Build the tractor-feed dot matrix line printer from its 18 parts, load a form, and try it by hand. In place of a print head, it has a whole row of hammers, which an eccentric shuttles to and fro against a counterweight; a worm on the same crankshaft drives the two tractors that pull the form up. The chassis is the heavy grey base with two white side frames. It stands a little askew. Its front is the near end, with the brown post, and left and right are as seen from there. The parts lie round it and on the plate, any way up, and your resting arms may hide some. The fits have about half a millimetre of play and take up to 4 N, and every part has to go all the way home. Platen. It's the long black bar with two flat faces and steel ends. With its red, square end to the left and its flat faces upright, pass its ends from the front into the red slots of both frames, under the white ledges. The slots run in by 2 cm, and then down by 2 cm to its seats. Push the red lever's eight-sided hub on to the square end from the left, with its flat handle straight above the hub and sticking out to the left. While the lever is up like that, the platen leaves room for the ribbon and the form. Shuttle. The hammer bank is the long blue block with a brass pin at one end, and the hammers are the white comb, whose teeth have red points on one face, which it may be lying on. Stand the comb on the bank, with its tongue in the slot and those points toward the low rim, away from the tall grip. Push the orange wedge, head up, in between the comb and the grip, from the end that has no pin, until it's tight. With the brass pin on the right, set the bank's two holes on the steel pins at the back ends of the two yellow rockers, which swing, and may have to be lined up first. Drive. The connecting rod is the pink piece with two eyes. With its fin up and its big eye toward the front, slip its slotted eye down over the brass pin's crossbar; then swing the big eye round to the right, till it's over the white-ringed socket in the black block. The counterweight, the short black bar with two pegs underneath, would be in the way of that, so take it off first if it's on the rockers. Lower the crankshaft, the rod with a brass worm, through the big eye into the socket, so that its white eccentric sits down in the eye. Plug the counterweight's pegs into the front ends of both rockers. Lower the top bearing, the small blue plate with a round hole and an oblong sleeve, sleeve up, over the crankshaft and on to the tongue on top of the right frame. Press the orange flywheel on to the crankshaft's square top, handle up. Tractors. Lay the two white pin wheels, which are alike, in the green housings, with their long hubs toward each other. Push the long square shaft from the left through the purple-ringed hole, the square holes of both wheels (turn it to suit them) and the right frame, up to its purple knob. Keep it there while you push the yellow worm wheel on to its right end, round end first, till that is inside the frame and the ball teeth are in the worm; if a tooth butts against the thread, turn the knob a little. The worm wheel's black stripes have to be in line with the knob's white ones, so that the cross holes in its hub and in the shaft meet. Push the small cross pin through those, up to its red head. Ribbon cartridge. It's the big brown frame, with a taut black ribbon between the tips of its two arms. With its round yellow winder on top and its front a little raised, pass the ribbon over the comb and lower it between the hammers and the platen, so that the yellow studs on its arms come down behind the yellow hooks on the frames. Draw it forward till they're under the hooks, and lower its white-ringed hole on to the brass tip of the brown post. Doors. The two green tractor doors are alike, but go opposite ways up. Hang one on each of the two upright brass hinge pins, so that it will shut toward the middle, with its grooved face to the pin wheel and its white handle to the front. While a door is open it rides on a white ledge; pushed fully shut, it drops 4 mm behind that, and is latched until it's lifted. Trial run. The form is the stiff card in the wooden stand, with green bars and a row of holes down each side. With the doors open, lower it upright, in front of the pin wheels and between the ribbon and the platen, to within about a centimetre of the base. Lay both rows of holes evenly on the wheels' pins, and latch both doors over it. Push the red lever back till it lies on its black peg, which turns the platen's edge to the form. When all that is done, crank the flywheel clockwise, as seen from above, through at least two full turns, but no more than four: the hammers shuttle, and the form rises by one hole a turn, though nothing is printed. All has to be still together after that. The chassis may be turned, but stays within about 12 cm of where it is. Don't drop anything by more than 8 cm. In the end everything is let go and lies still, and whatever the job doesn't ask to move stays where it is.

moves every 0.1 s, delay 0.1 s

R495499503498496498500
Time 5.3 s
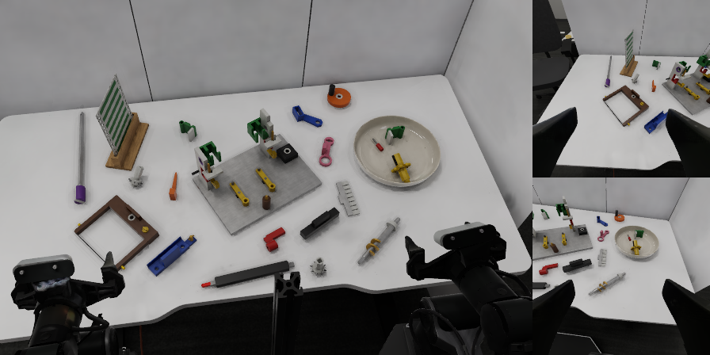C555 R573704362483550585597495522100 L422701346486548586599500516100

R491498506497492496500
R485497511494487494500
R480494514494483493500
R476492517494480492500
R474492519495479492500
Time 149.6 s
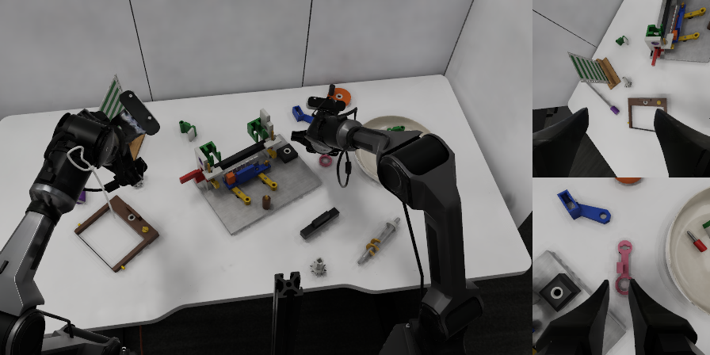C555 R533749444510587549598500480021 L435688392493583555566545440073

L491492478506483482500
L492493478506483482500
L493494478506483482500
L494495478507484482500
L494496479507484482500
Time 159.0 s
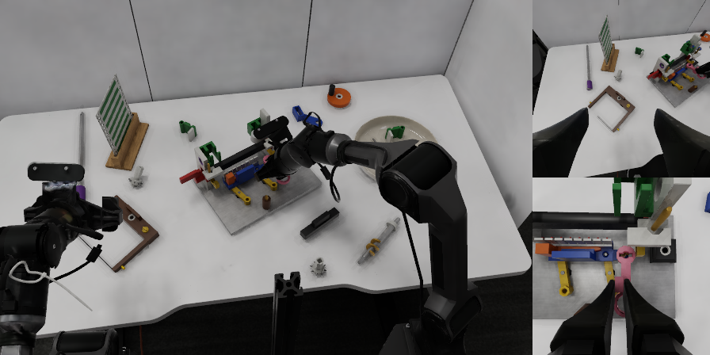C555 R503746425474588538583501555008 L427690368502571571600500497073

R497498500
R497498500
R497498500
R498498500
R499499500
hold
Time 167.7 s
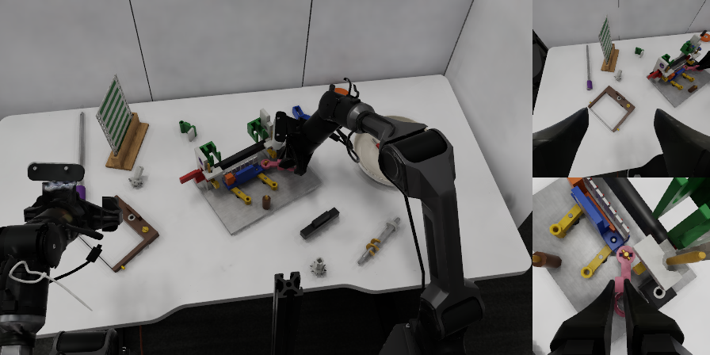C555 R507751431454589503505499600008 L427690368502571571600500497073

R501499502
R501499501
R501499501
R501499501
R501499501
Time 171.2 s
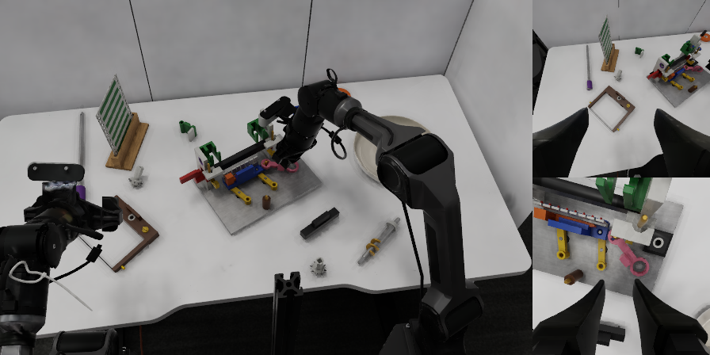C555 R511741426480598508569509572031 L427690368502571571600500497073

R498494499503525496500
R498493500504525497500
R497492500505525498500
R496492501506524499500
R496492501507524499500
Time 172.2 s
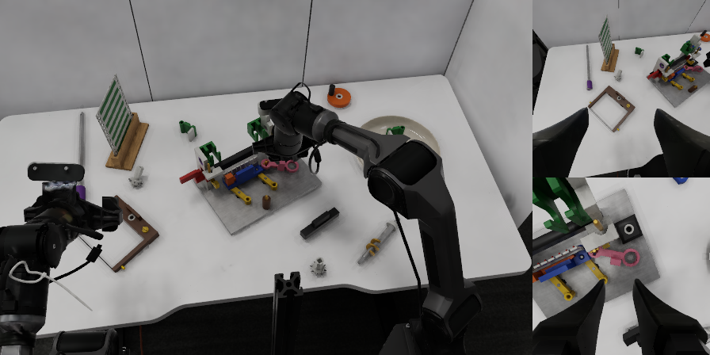C555 R509738426499597526599498511031 L427690368502571571600500497073

R495504502506509503500
R496507502504504502500
R496508501504502501500
R495508501503502501500
R496509500503502501500
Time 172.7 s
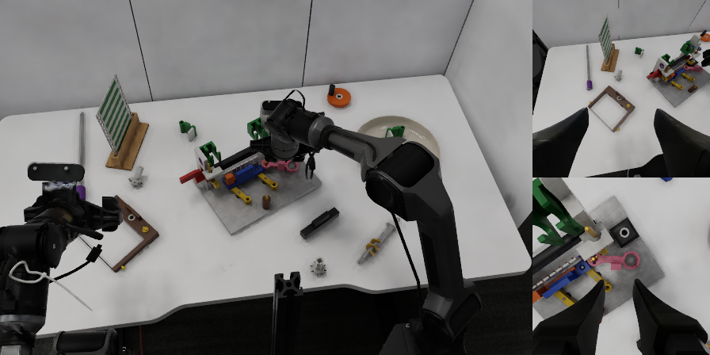C555 R509740427501595532600500498031 L427690368502571571600500497073

R496508500
R496505500
R496503500
R496502500
R497502500
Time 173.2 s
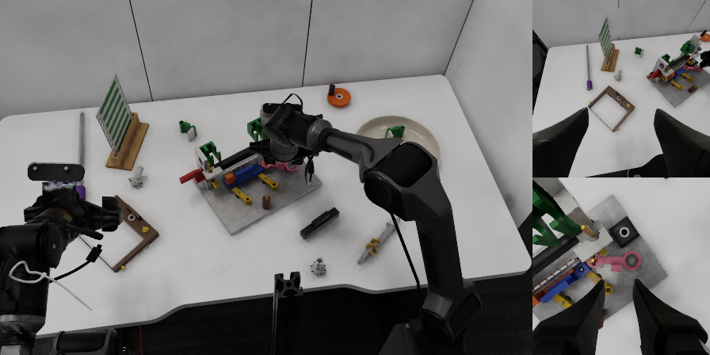C555 R509741427501595532600500495031 L427690368502571571600500497073

R497502500
R497502499
R498501499
hold
hold
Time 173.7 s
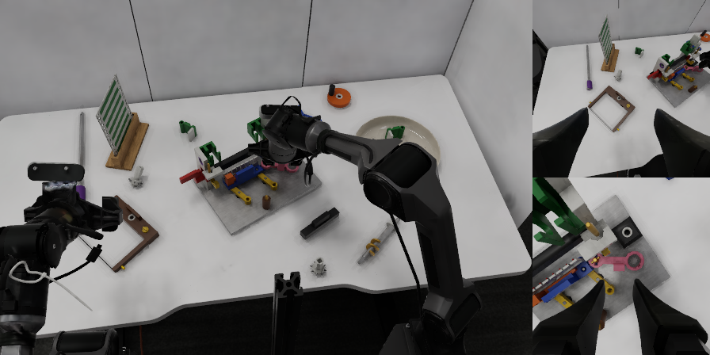C555 R508742427501594534600501496031 L427690368502571571600500497073

hold
R501508504
R501514507500502500500
R501513507
R502512507
R502509507
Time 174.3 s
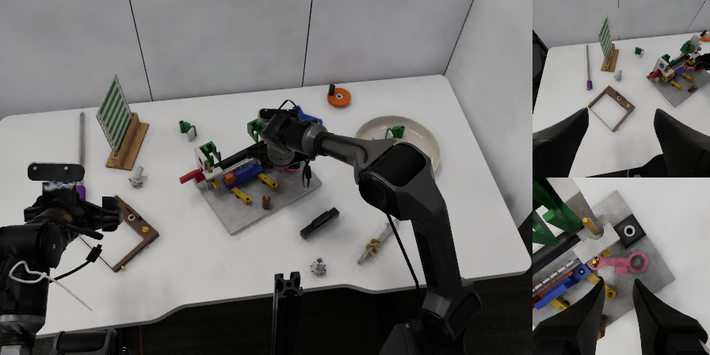C555 R507746427501594534600500496031 L427690368502571571600500497073

R502508507500502501500
R503506507
R503505507
R502505507
R501505507
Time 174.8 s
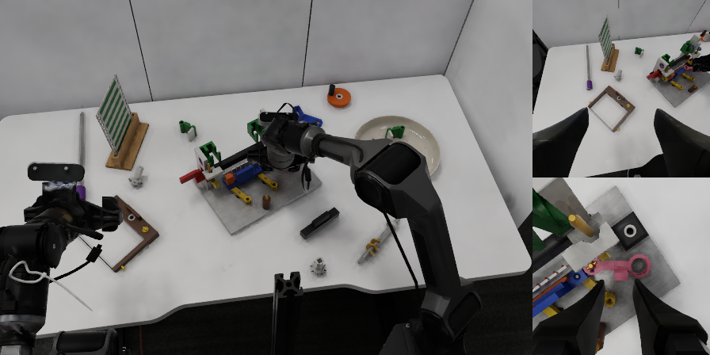C555 R507750428502594533600500496031 L427690368502571571600500497073

R501506507
R501503507
R502500506
R502498506
R502497505
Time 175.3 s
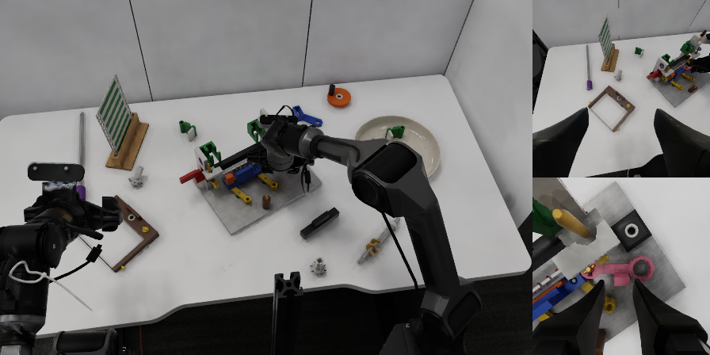C555 R507753429501595533600500495031 L427690368502571571600500497073

R502497505
R502497505
R501497504
R500497503
R499498502
R500498501
hold
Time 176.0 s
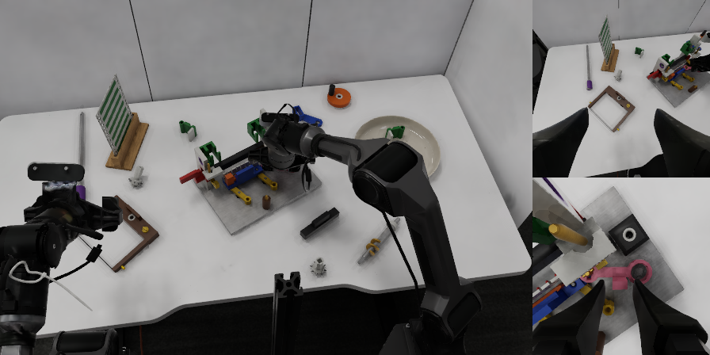C555 R508752430501594533600501495031 L427690368502571571600500497073

hold
hold
R500500500500500500468
R500500500500500500468
R500500500500500500482
R500501500500500499485
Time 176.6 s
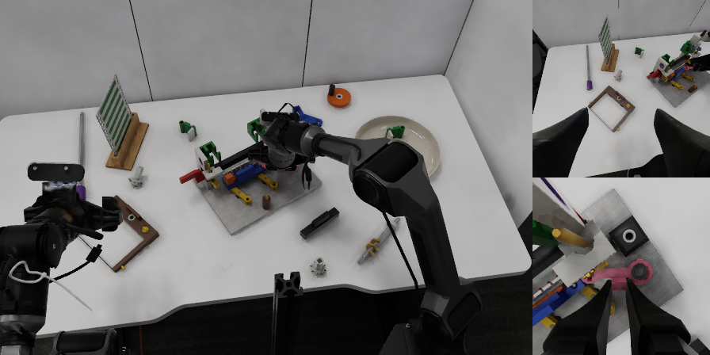C555 R508752430501594533600501494015 L427690368502571571600500497073

R500501500500500499486
R500501500500500499486
hold
hold
hold
hold
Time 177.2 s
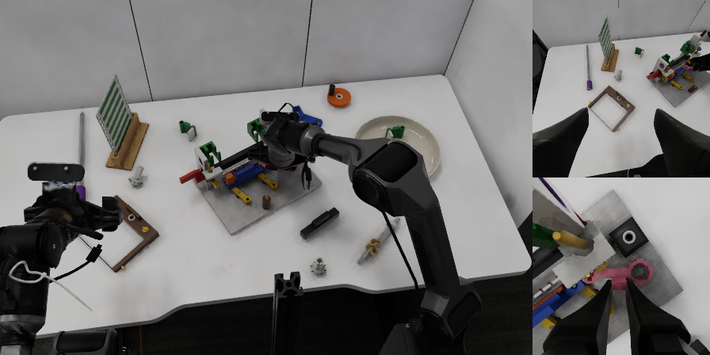C555 R508752431501594534600501494015 L427690368502571571600500497073

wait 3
R501500501500496500490
R502499502500493499490
R501499503500489499490
R502499504499487499490
R502499504499487499490
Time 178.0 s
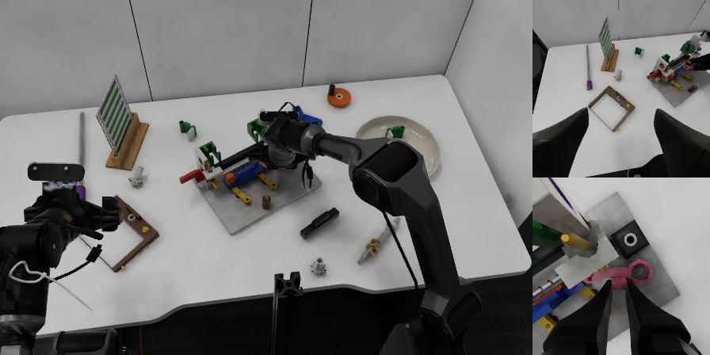C555 R508751431501594534600499500015 L427690368502571571600500497073

R502499504499487499490
R501499504500488500490
R502498504500488500490
R501498504500488500490
R501499504499487500490
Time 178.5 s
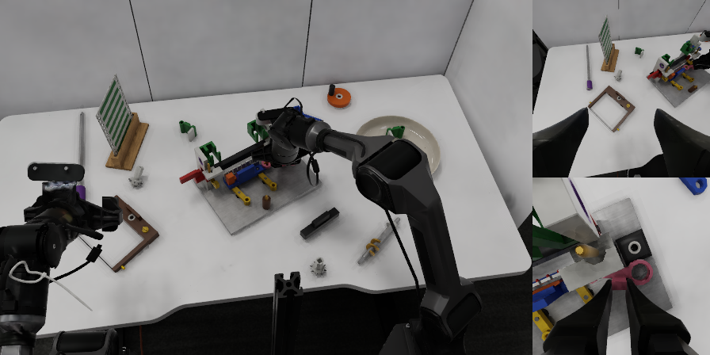C555 R508751433497594533598497518015 L427690368502571571600500497073

R501499504499487501490
R501500504499487501490
R501500504499488501490
R501500504500488500490
R501500504500488500490
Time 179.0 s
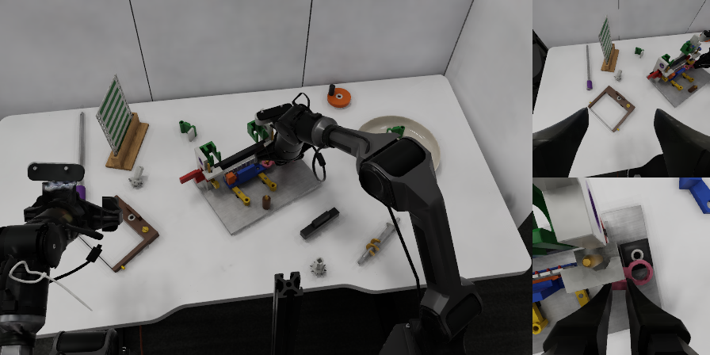C555 R509751435492595531594497533015 L427690368502571571600500497073

R501500504500487500490
R501500505499487500490
R500500505499487501490
R500500504499488501490
R500500503499488500490
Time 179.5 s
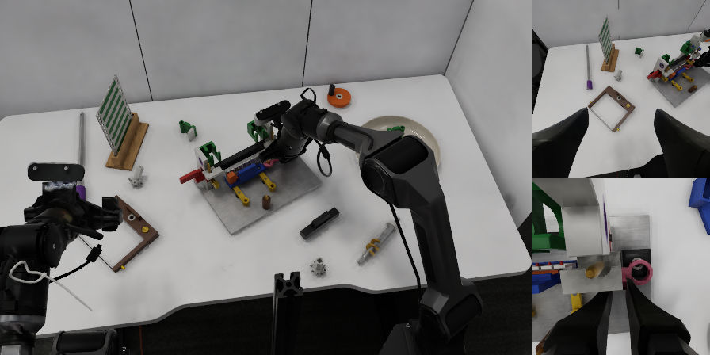C555 R509751437487595528586497551015 L427690368502571571600500497073

R500499503499488500490
R500499503499488500490
R500500503499488500490
R500500503499488500490
R500500502499492500490
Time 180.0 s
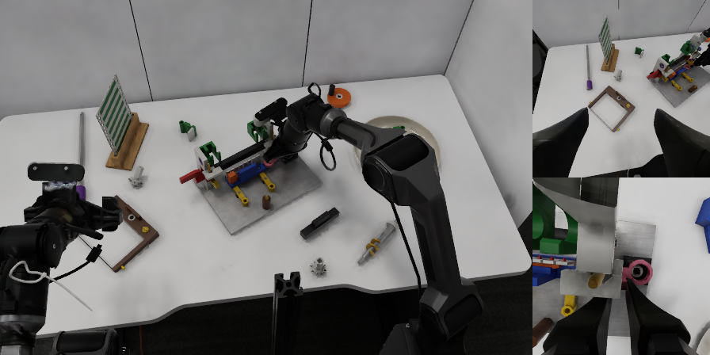C555 R509751439483595525576496565015 L427690368502571571600500497073

R500500500499496501490
hold
hold
hold
hold
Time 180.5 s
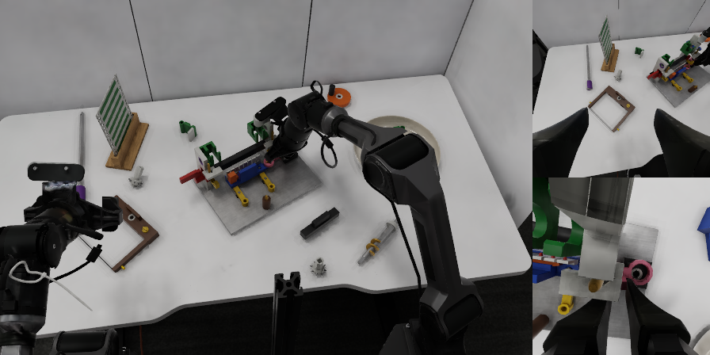C555 R509751439482595524573497568015 L427690368502571571600500497073

hold
hold
hold
hold
R501500500
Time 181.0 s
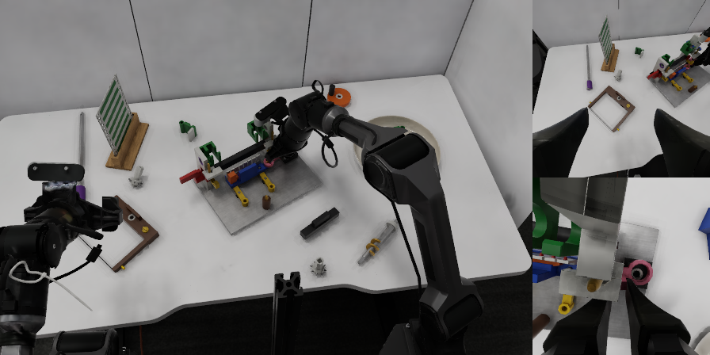C555 R509751439481595523573498568014 L427690368502571571600500497073

R501500501501500499490
R500500501501500499514
R500500501501500499507
hold
hold
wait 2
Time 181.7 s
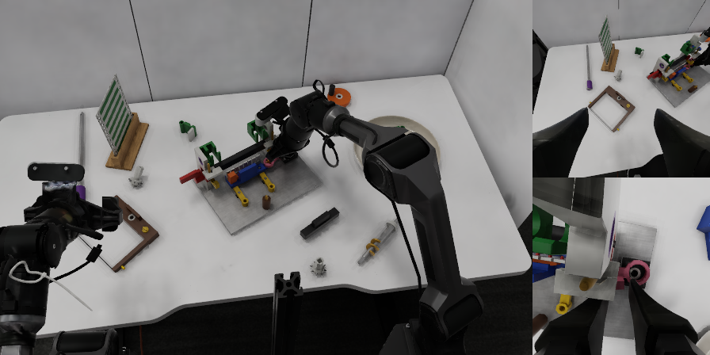C555 R509751439481595524573497568022 L427690368502571571600500497073

hold
R501488496
R504477493
R505467487500497497500
R506460482501494495500
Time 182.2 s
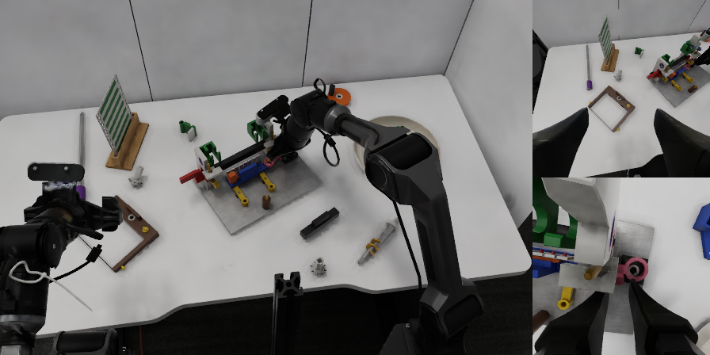C555 R510748439482595524573497568022 L427690368502571571600500497073

R511471474501489490500
R515483469502485487500
R520495466501482484500
R522500466501481483500
R523500467502481483507
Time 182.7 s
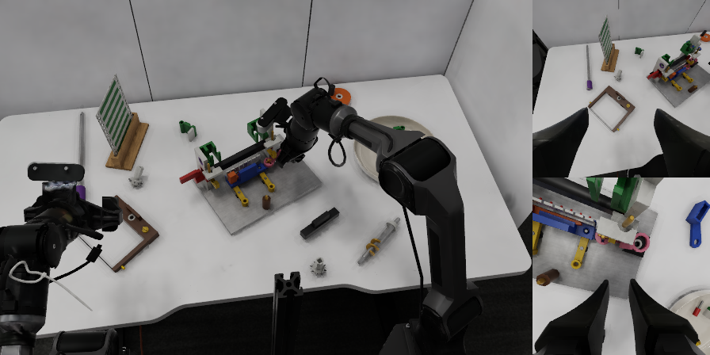C555 R515740428492597524560485579022 L427690368502571571600500497073

R524499468502481484507
R524499469502480484500
R524500471502480485500
R524500472502479485500
R525500473502479486500
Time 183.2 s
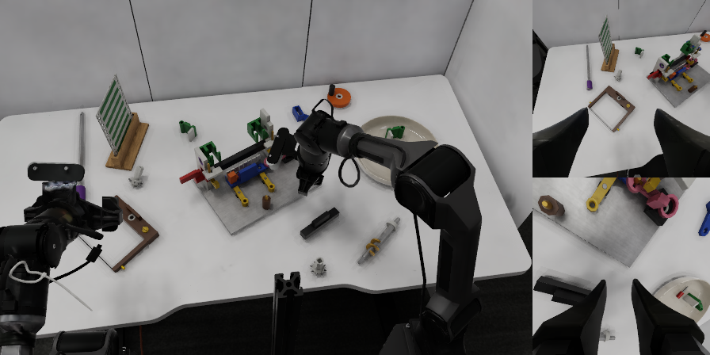C555 R525741415507596525532474591028 L427690368502571571600500497073

R524500474503479486500
R523501475503479487500
R523501476502479487500
R524501478502479487500
R524502478502478487500
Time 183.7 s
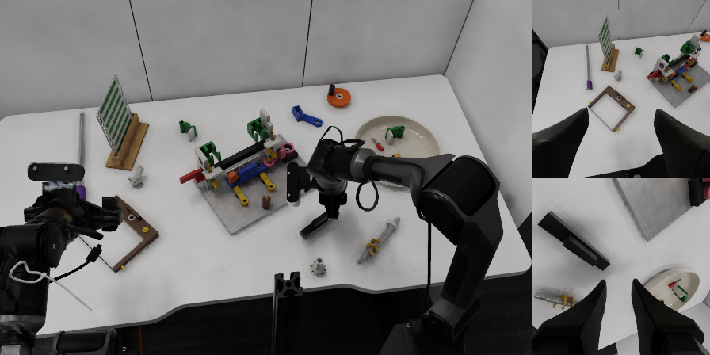C555 R536741404518593531499469595028 L427690368502571571600500497073

R524502479502478487500
R524503480501478487500
R524503480501478487500
R524504481501478487500
R524504481501478487500
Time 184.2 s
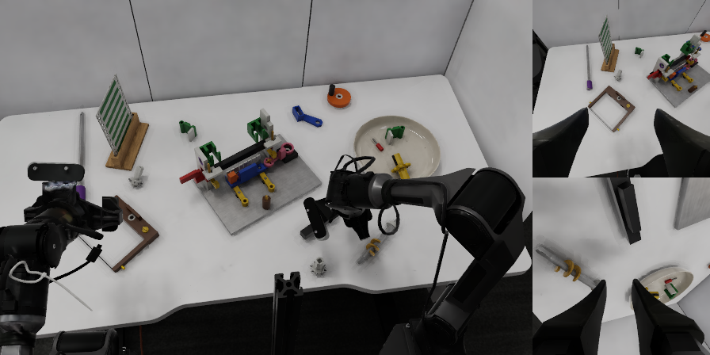C555 R547743395525589538466471589028 L427690368502571571600500497073

R524506482501478487500
R524507483501479488500
R516504489500485492500
R513505491500487493500
R511507492500488494500
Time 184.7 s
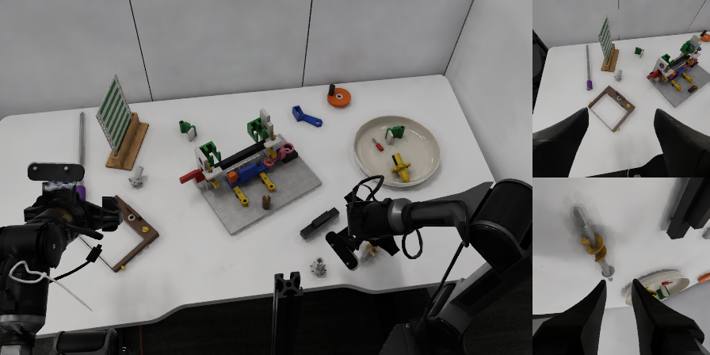C555 R556745388527585546440478577028 L427690368502571571600500497073

R512508491500488493500
R509506494500491495500
R505506496500495498500
R503507498500497499500
R502509498
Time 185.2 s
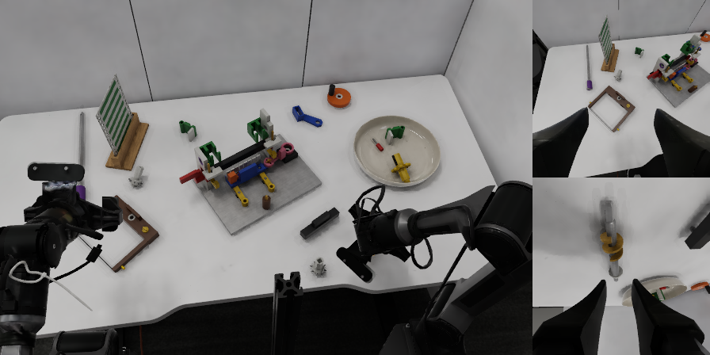C555 R560748386527583549429483568028 L427690368502571571600500497073

R503510497500498499500
R503510497
R503510497499498498500
R503509497
R503506497
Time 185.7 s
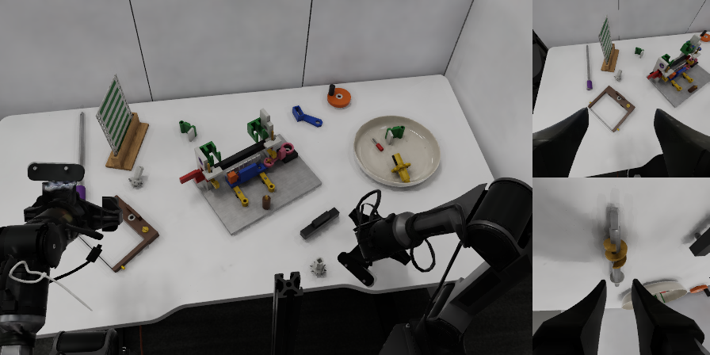C555 R560751385526583550427483567028 L427690368502571571600500497073

R502504498
R502503498
R502502498
R502502498
R502502498
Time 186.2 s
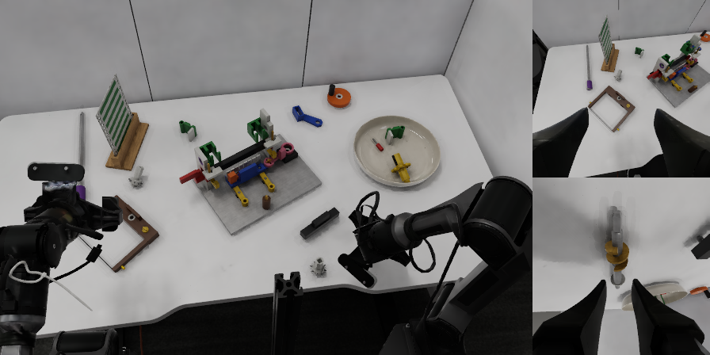C555 R560752385526583550427483566028 L427690368502571571600500497073

R502502498
R501501499
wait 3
R502506504
R504512507499501499500
R503511506
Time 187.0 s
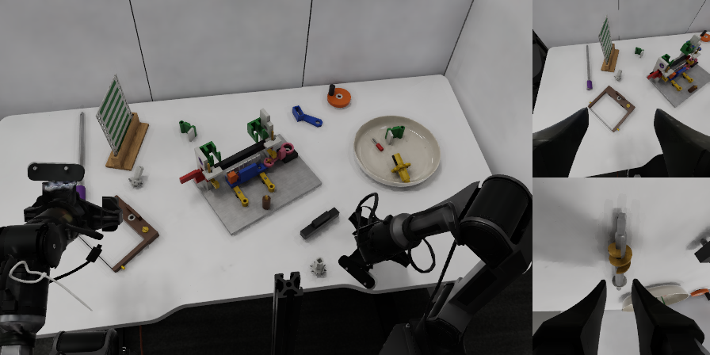C555 R561753385527583549426485566028 L427690368502571571600500497073

R504510506
R504509507
R503507506
R503506505
R503506504
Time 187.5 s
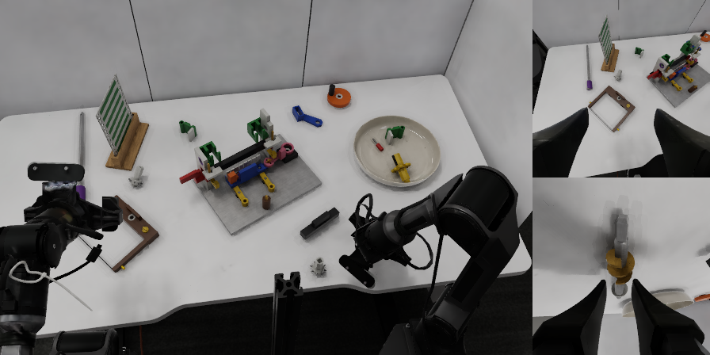C555 R562757387527583548426486566028 L427690368502571571600500497073

R503506504
R503507504
R504507505
R504506504
R503503503
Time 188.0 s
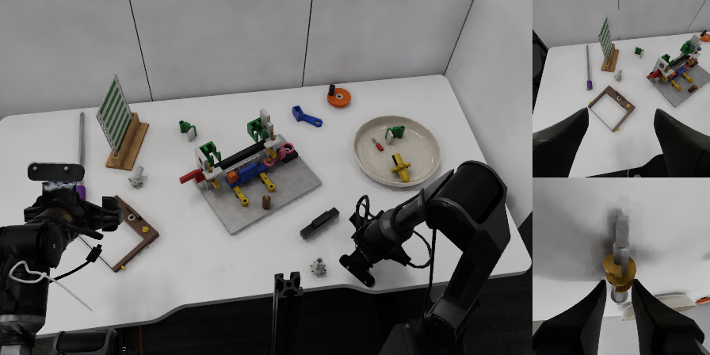C555 R562760389527583548426486566028 L427690368502571571600500497073

R502501501
R502500501
R502500501
R502500501
hold
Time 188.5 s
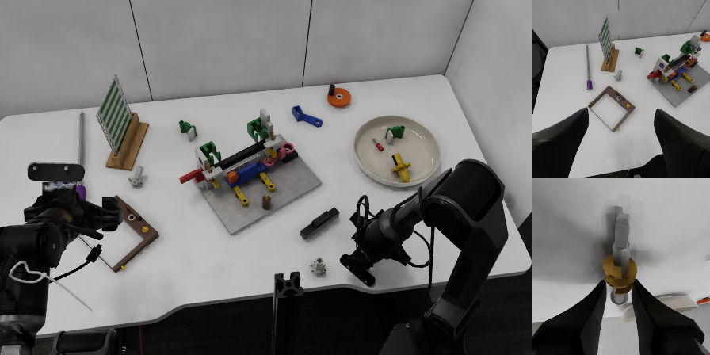C555 R563760389527583548427486566028 L427690368502571571600500497073

hold
hold
hold
R500500500500500500472
R500500500500500500472
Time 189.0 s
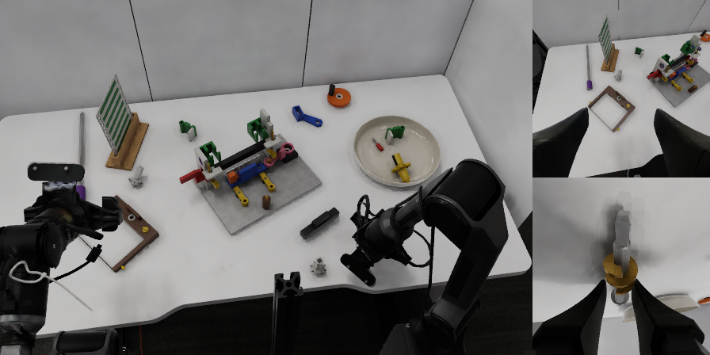C555 R563760389527583548427485567021 L427690368502571571600500497073

R500500500500500500485
R500500500500500500486
R500500500500500500486
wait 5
R501500500500500500515
R501500500500500500515
R497495497500500500512
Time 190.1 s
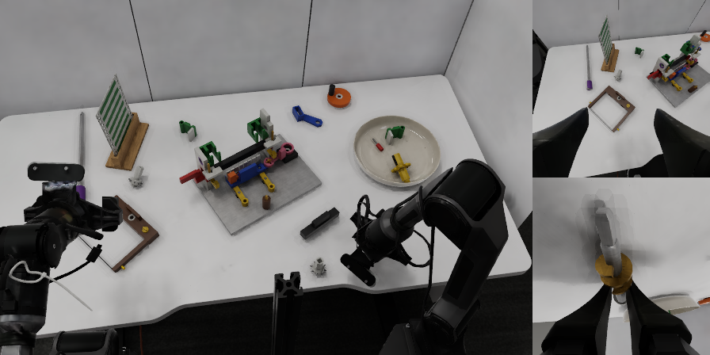C555 R563760389527583548427485567021 L427690368502571571600500497073

R494490495
R493484492
R493479491
R492477491
R491477492
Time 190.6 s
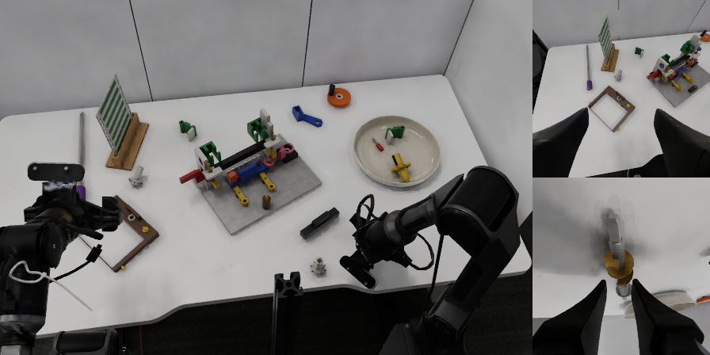C555 R562757386527584547427486567027 L427690368502571571600500497073

R493484495
R495490498
R497494501
R497495502
R496495502
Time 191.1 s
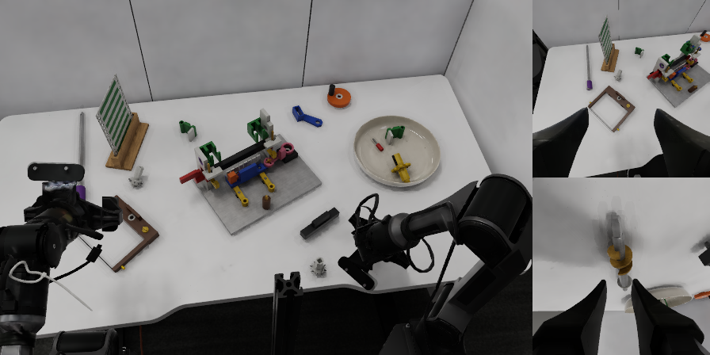C555 R561753384528584547427487567027 L427690368502571571600500497073

R496495502
R497496502
R498497502
hold
hold
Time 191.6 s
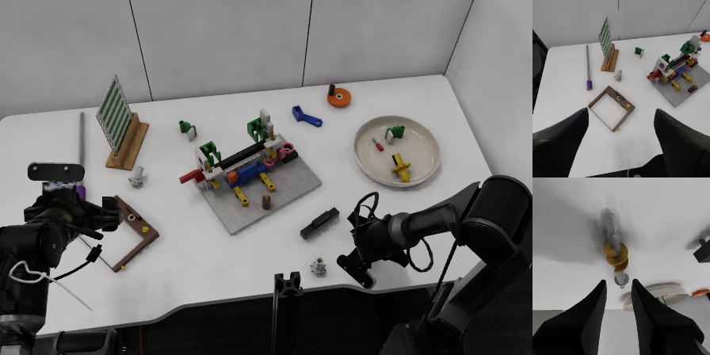C555 R560752384528583548427486567027 L427690368502571571600500497073

hold
hold
R501500499501496500500
R501500498501493501500
R502501497501491501500
R502503495500490501500
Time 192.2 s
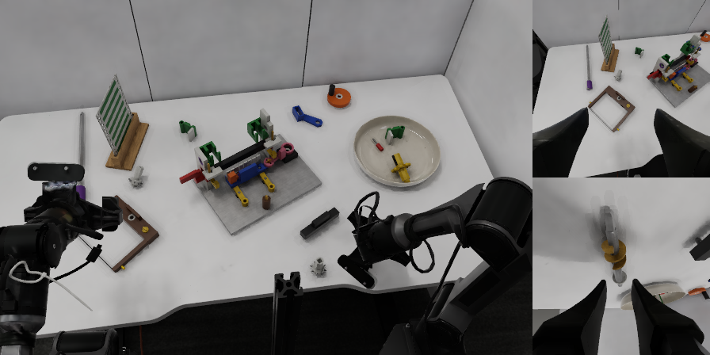C555 R560751384526583550425484564027 L427690368502571571600500497073

R501504496500492501500
R500504497500495501500
R500504497499497501500
R500503497
R500503497
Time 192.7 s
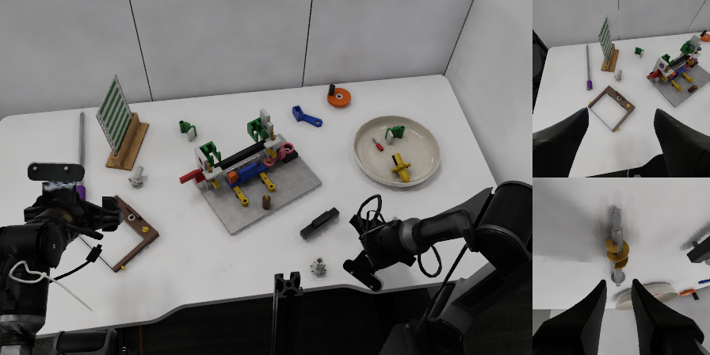C555 R560751384522582553421483559027 L427690368502571571600500497073

R501504497
R501503497
R500502498
hold
hold
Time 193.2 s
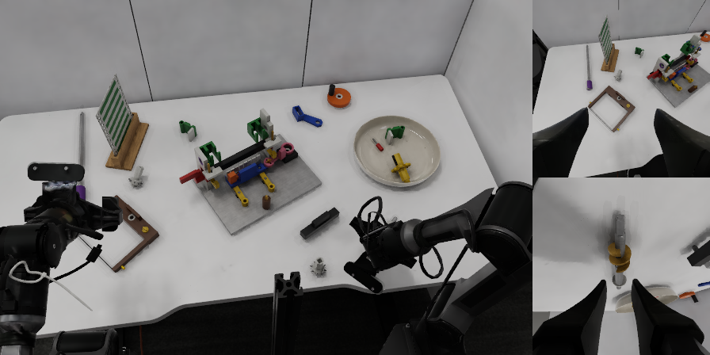C555 R560752383520583552420483558027 L427690368502571571600500497073

hold
R503507505500500499500
R504512509499501498500
R504512508
R504512508
R503511508
R502509506
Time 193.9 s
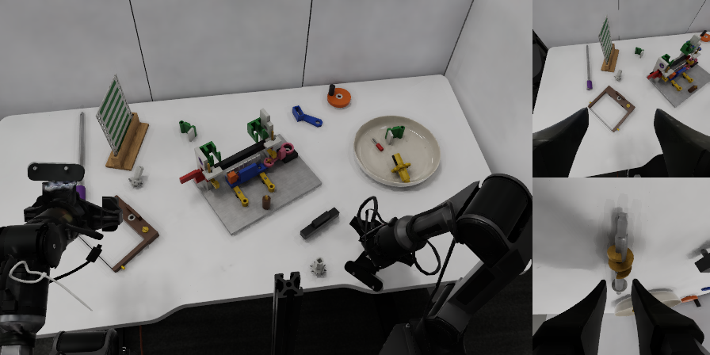C555 R561755386521583551420485558027 L427690368502571571600500497073

R502508504499501499500
R504509504
R504508504
R503508504
R503508504
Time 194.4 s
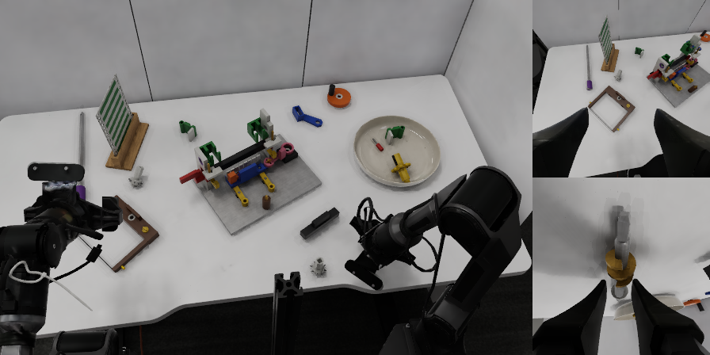C555 R562758387522583551420486558027 L427690368502571571600500497073

R503508504
R503505503
R502503501
R502502500
R502502500
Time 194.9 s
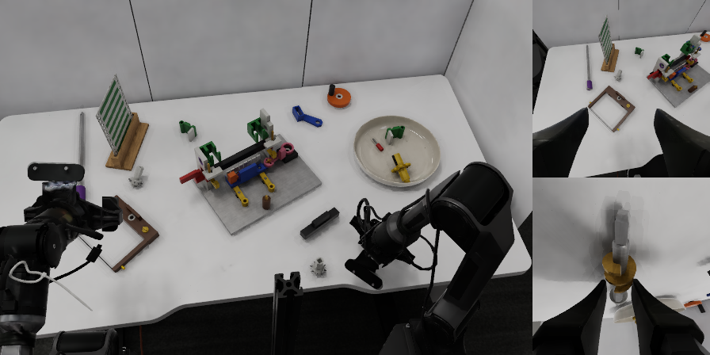C555 R562760389522583551419486558027 L427690368502571571600500497073

R502502500
R502502500
R502502500
hold
hold
hold
